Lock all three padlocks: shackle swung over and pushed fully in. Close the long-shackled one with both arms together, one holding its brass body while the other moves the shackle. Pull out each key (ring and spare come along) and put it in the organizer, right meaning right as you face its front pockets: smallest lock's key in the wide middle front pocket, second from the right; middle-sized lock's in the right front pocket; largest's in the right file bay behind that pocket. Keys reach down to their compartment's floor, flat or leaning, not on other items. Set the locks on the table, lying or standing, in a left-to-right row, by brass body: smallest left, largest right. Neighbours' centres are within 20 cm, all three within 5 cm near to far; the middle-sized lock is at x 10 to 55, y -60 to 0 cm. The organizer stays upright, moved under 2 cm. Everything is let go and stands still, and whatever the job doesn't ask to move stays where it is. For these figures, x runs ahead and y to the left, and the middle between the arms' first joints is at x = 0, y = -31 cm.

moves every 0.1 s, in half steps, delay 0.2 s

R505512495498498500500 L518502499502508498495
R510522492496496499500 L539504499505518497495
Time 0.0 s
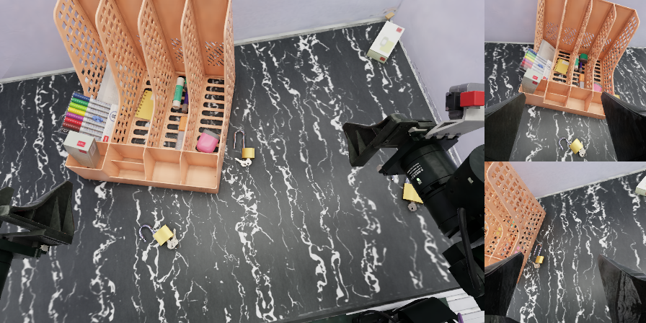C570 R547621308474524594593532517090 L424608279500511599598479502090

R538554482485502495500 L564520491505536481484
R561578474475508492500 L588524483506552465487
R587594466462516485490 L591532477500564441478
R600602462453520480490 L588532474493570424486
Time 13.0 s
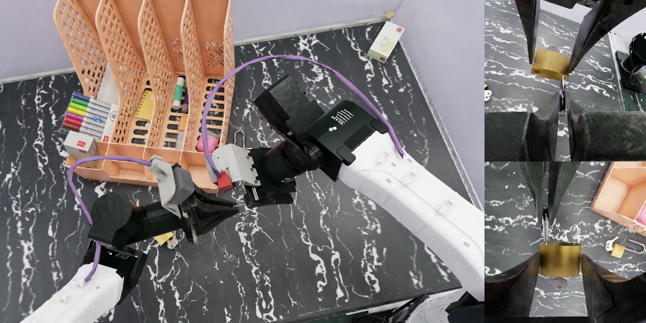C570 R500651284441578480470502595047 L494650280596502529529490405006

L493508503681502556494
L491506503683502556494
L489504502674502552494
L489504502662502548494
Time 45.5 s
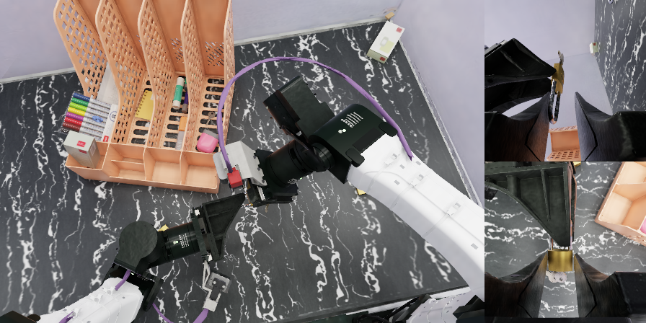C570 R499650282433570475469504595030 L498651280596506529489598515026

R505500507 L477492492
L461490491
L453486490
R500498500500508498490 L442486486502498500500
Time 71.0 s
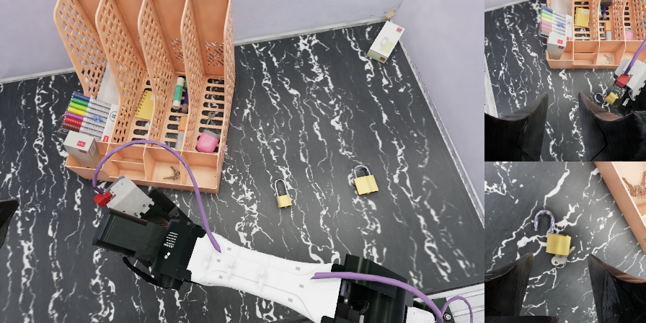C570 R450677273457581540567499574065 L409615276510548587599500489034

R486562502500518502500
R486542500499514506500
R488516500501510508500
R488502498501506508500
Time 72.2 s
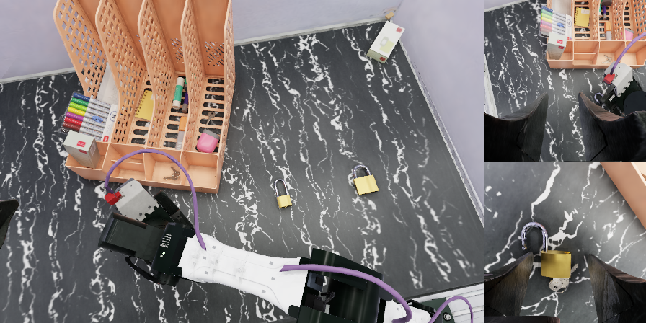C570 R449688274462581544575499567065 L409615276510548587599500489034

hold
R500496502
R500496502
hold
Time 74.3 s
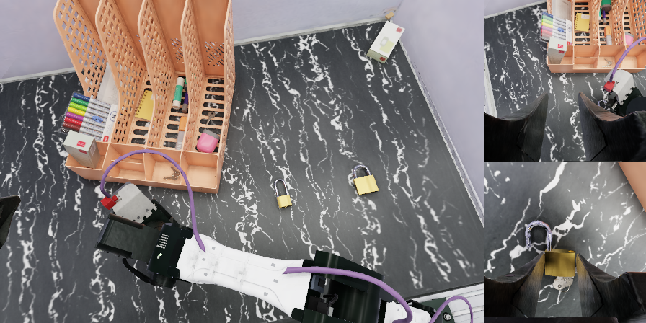C570 R452683270460585533566502575037 L413617277513544589599499486034

R645394509493390515490 L637550495505540414500
R651424497490382510490 L641552494498546404500
R640436498496382510490 L643546492489552401500
R630432502500382512490 L644542490482558402500
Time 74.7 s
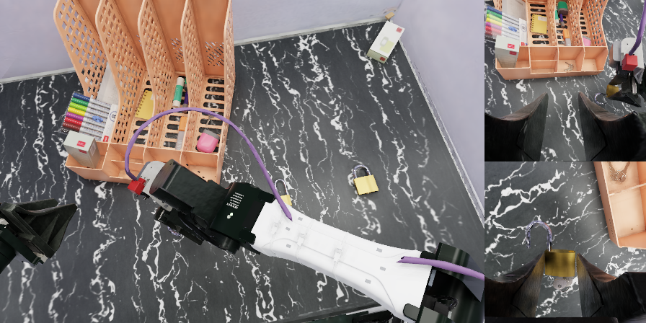C570 R475665277446584511531507595037 L430628277539533586590466472034

R608430508507400517490 L642542488472562406500
R587424511510416522490 L641544484463564410500
R555428501510440524490 L637544483450562414500
R536436490506458521490 L635542485439560418500
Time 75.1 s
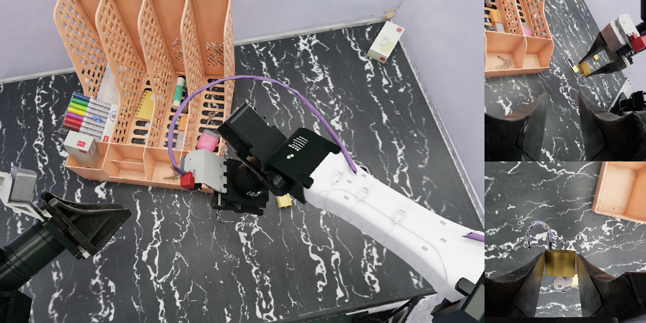C570 R494660284447584488488507599037 L450641278570518569556426462034

R516446476503472519490 L639540493425552428500
R504454474499482516490 L646538501415544437500
R496458477497488516490 L638512501438534457500
R495460481498494514490 L622486511464522472500
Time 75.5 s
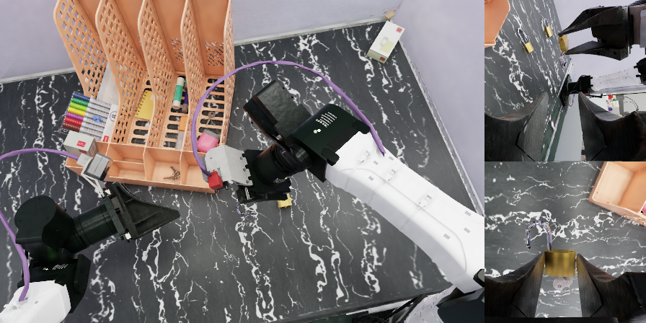C570 R500656285446583483473502596037 L472655278590509542516402488034

R495460483496496513490 L587466513489510484500
R495460483496496513490 L560466514499502492500
R494462485498496514490 L532482512
R496472489498498512490 L519496509494496497500
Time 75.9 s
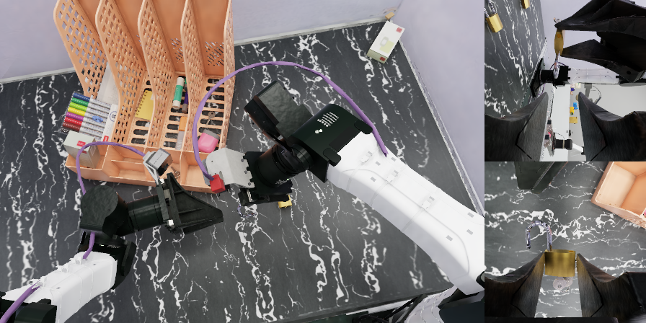C570 R500655284445582481471503596037 L488654278595504530504400500034

R497488491497498506490 L511502508494496499500
R497502495 L511502506
R498510500 L511500504
R500510502 L511498504
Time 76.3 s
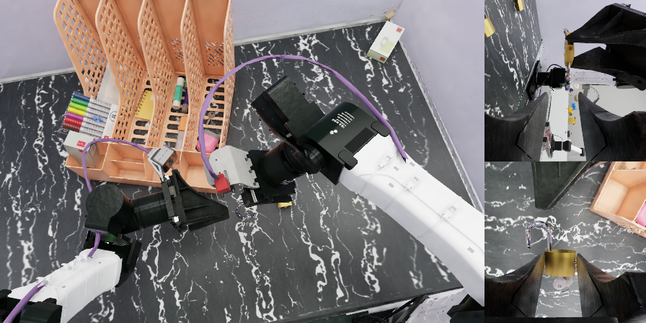C570 R499650283441578481470501595037 L489653279595503530503400501034

R497510504 L510500502
R497510504 L506500501
R497510504
R500510502
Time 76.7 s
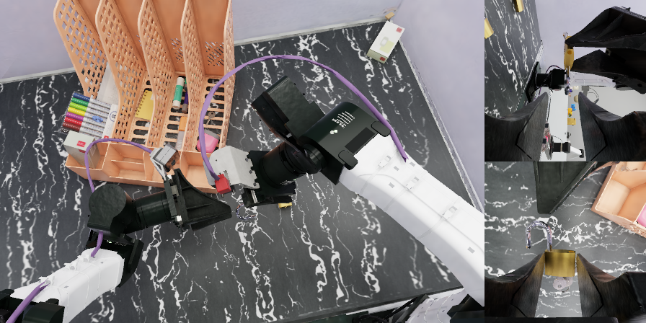C570 R499650283441578480470501595037 L490653279595503531503400501034

R500508502
hold
hold
hold
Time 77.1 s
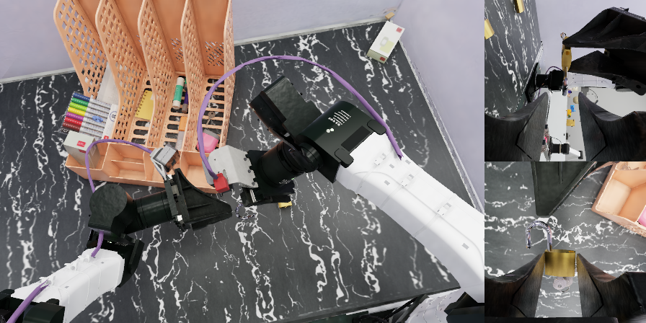C570 R499651283442579480470502595037 L490653280595504532503400502034

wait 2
L504498501
L510498502
L518496503
L523498506
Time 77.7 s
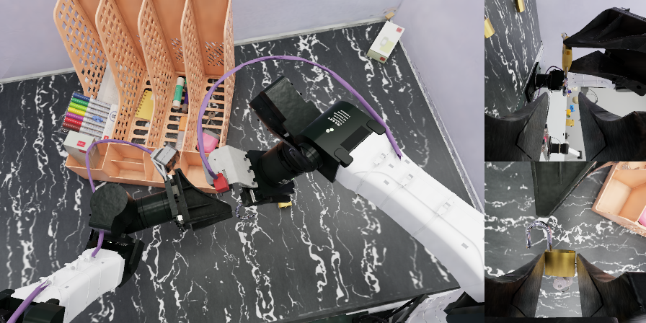C570 R499651283442579480470502595037 L491653280595504531503400503034

L525500510
L522502512500498500500
L516506511
L510508510
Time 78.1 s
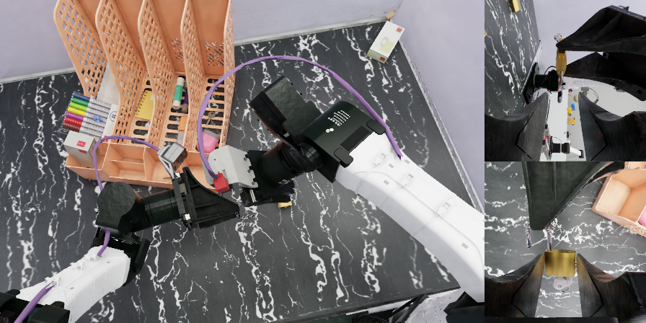C570 R499651283442579480470502595037 L495652280595503530503400500034

L505508507
L503508507
L501508504
L499508504
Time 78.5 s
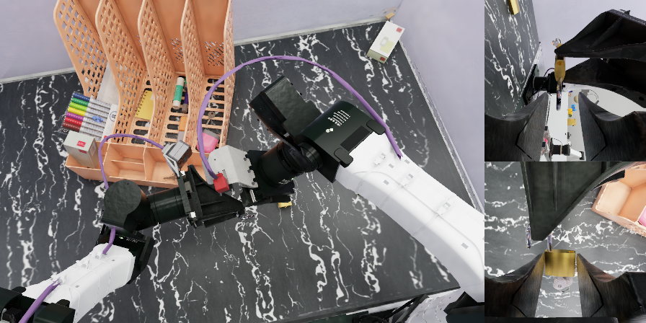C570 R499651283442579480470502595037 L496652281595503531503400501034

L499508504
L499508504
L499506504
L500504502
hold
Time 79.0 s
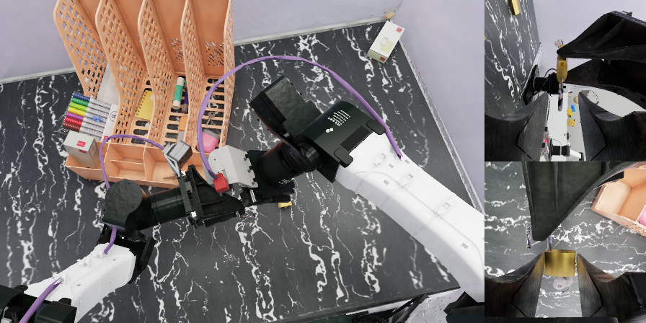C570 R499651283442579480470502595037 L497653281595504531503400502034

hold
hold
L500498500502500500465
L500498500502500500465
L500498500502500500477
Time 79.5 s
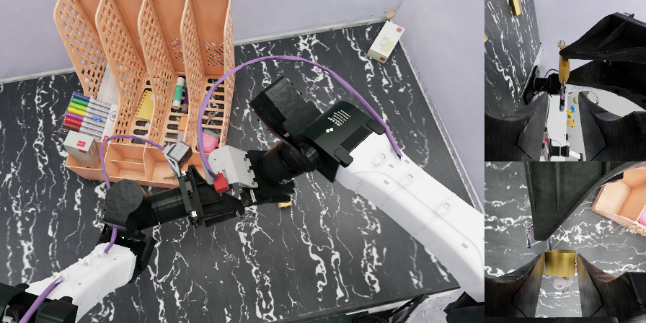C570 R499651283442579480470502595037 L497653281595504531503400502023

L500498500500500500495
L500498500500500500495
L500498500500500500495
L494498499517500505495
L489498496535502510495
L485498495573502523495
L481496493606504532495
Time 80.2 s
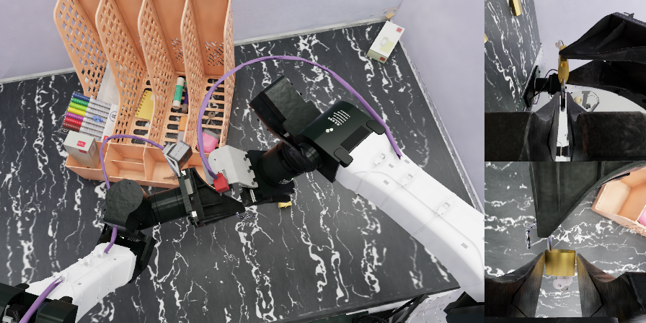C570 R499651283442579480470502595037 L497653281595504531504400498005

L486496489639506544495
L488498490660508550495
L490500490673508554495
R505498497 L491502492679508555495
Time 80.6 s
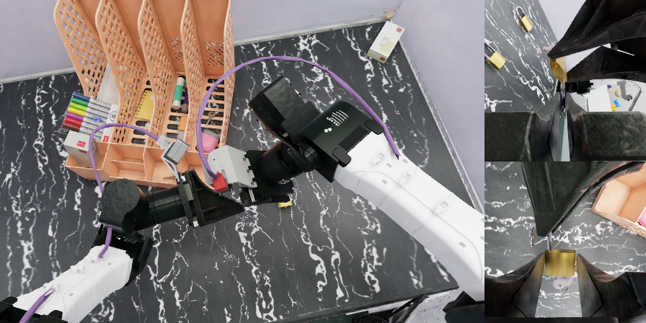C570 R498651283441578480470502595037 L495652282595503531519416449005

R509500497 L495502495685508556495
R509500497 L496502497689506559495
R509500497 L496504497693506560495
R509500497 L496504499697506560495
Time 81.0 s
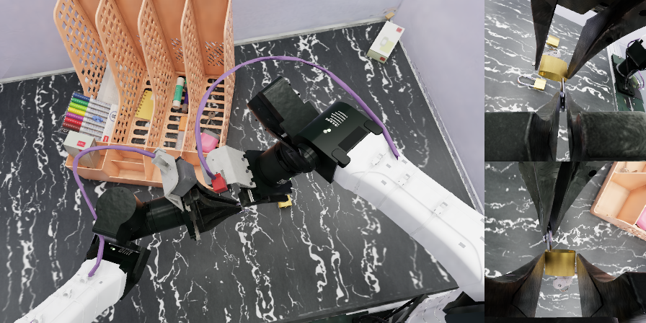C570 R498651283441578480469501595037 L495651282596503529529481406005

R506500499 L496502499703506561495
R504498499 L494502501706504562495
R502498498 L492502499699504561495
R503498496 L490500498691502557495
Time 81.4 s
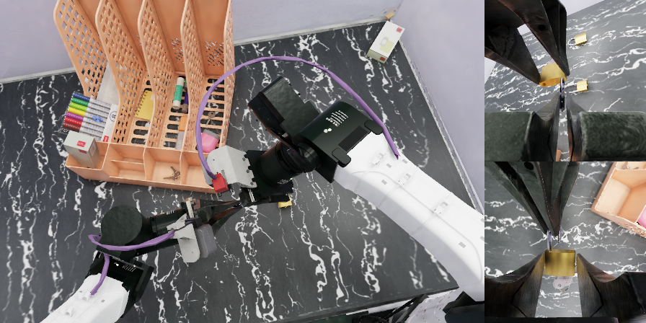C570 R499652283442579480470502595037 L496650281596504527520558421005

R501498496 L492498501662502548495
R501498496 L492498501635500539495
R501498496 L494498501598500529495
R501498494 L496498501568498520495
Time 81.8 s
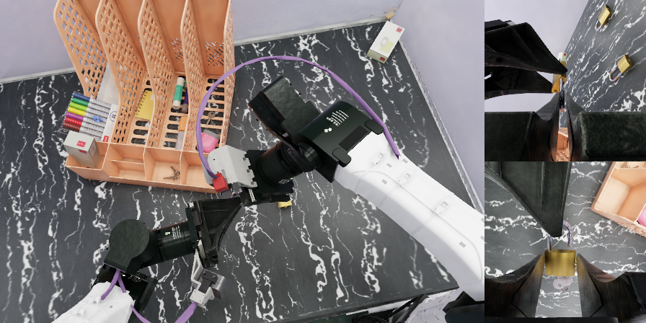C570 R499652284442579481470502595037 L497650280596505526500598480005

R499498494 L502498502541496511495
R499500494 L508500503525496506495
R497502493 L517502507514496502495
R497502495 L527502511510496502495
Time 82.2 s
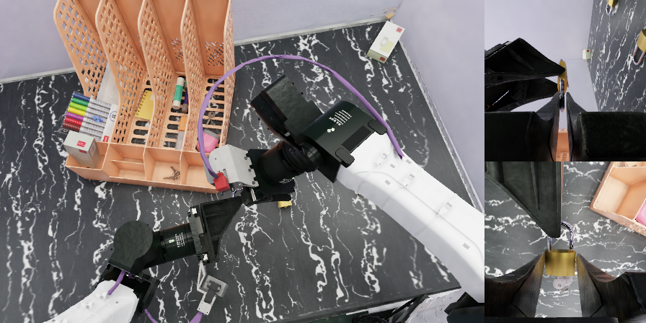C570 R499651284442579481470501595037 L498650280596506527493600504005

R497500495 L528500513514496502495
R496500497 L524500512517496505495
R492498497 L517498509519498505495
R489496494 L513496506523498506495
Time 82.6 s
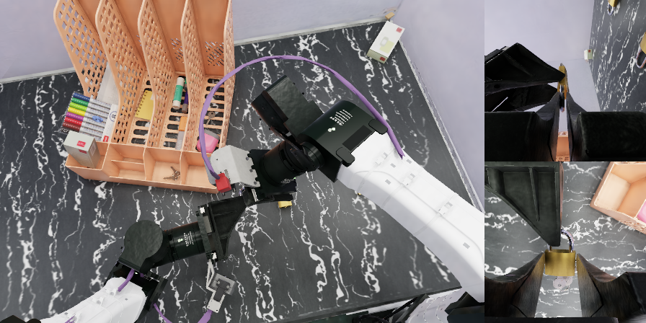C570 R501652284443580482470501595037 L501651281596506528492600506005

R487496492495500505490 L510496504521498506495
R487496492495500505490 L510494504519498505495
R485494491495500507490 L498494500515498505495
R487494492495500507490 L489494496516500503495
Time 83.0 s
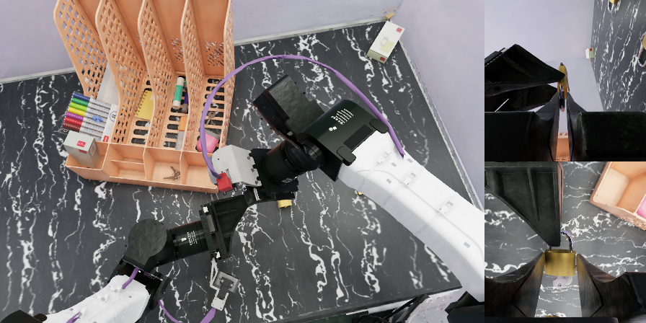C570 R501652285444581483470500596037 L502651281596506528491599509005

R487494492495500505490 L490494496514500502523
R487496492495500505490 L490494496514500502523
R489496492497498506490 L493496495512500502520
R504502513506498499490 L493498495508500501500
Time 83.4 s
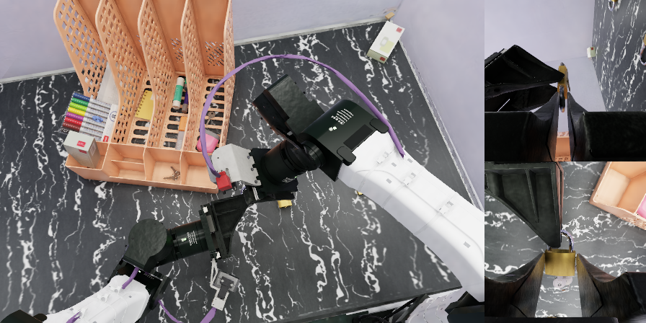C570 R499651282441578478471505596037 L502651281596506529490599512025

R514508527513502494490 L493498495506500501500
R516510527513502494490 L493500493
R516508527513502494490 L495500493
R516508525511502494490 L491502492
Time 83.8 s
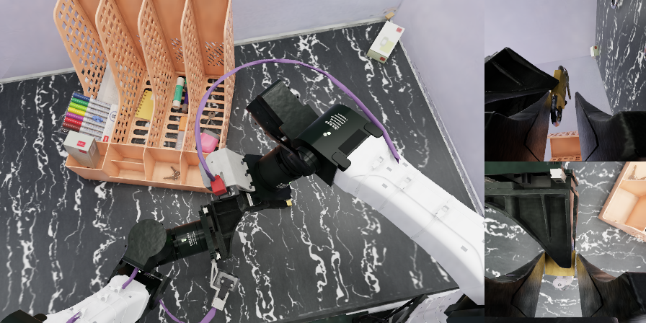C570 R497650280440576476469506595037 L502650281596505529490598515027

R513508517509500493490 L489500494
R508506510507500495490 L481498493
R504504503 L475494492
L464490488
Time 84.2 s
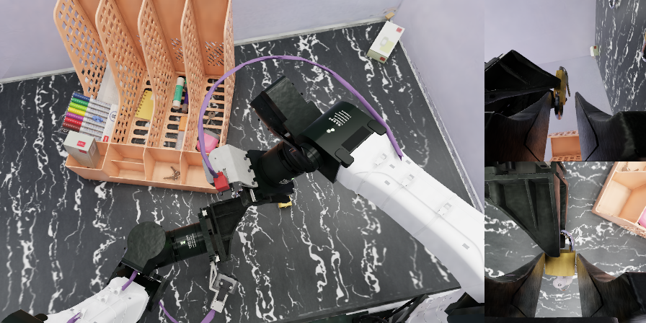C570 R499651283441578480470502595037 L501651281595506529489598515027

L458484483
R501500496498506498490 L449482477502502500500
R503500496499514496490 L442484474502502502500
R509500497500536490490 L439484467492494511500
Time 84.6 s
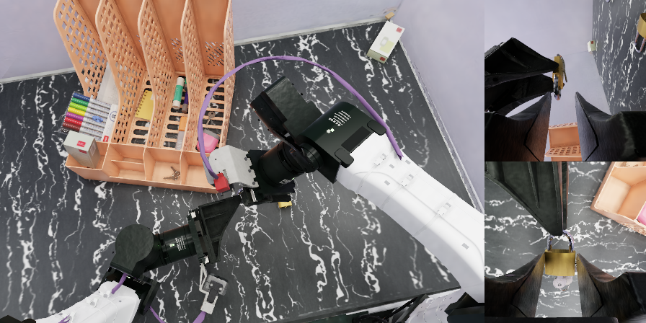C570 R499652284442579481471501596037 L494651280595506531488598515027

R514498500500558486490 L435490463484486520500
R522494504502588478490 L465486453473478528500
R523492506501610472490 L490490454464470534500
R528496513496630467490 L517512462449462540500
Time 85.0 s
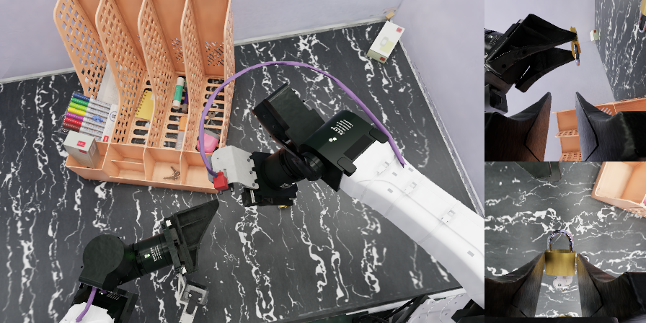C570 R502654283446584492489503599037 L485642275592509537484597518027

R536502516490644464490 L535524474442458543500
R544506518484652465490 L535528488440450544500
R546504518477656466490 L526532492438442544500
R546508514471658469490 L518524491442438543500
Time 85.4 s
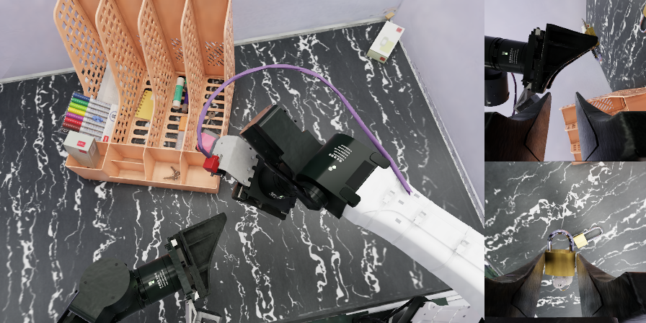C570 R506654284464592516545502589037 L493635268585527545469595503027

R550514505464658472490 L514516492445436539500
R556514495459656477490 L515518494447436538500
R560512492456656482490 L519516495449436536500
R560508492455654488490 L525530506458444529500
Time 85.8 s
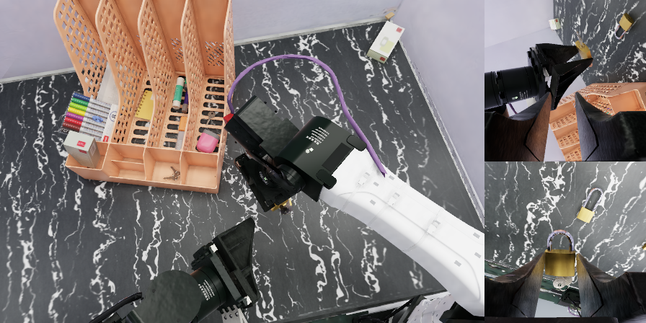C570 R510655286487598517592505540037 L503632266569550553456586475027

R553508489454648494490 L528542517466454523500
R539506484457630501490 L518560527477466516500
R527506482463614504490 L517560531484478509500
R518508479469584503490 L517546529493486503500
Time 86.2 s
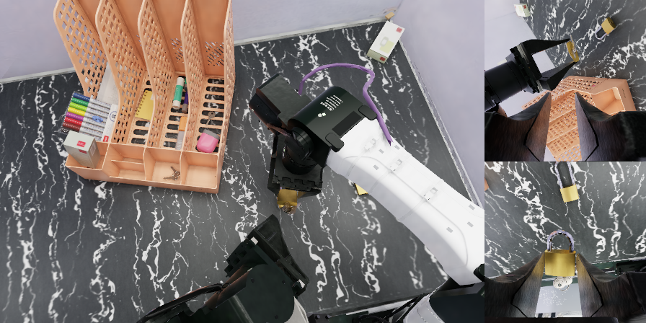C570 R518656289496600505596505472037 L511637269551566555453575453027

R512504476475562502490 L523528530496490497500
R506494479484540501490 L525514531501492492500
R505490481488526500490 L525508531501492492500
R507488483492516499490 L520500528502492490500
